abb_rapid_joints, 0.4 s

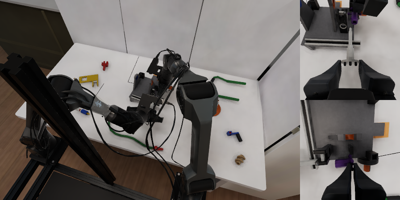R joints 26 119 -89 2 50 -58, 410 -94 94, 18 14 -97, 98 -14 16, 6. L joints -73 122 -71 67 48 -117, 267 -64 74, 69 -7 -72, -9 -100 1, 35. Camera -159 -195 799, 55 16 -82, 29 -96 0
T_ROB_R: MoveAbsJ [26.3,119.5,-89.1,2.2,49.6,-57.6], vmax, fine, tool0;
T_ROB_R: g_MoveTo 5.5;
T_ROB_L: MoveAbsJ [-72.8,121.8,-71.2,66.7,47.5,-116.9], vmax, fine, tool0;
T_ROB_L: g_MoveTo 35.0;

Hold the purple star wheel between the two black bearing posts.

T_ROB_R: MoveAbsJ [28.1,119.7,-89.8,2.7,49.6,-56.8], vmax, fine, tool0;
T_ROB_R: g_MoveTo 0.0;
T_ROB_L: g_MoveTo 0.0;
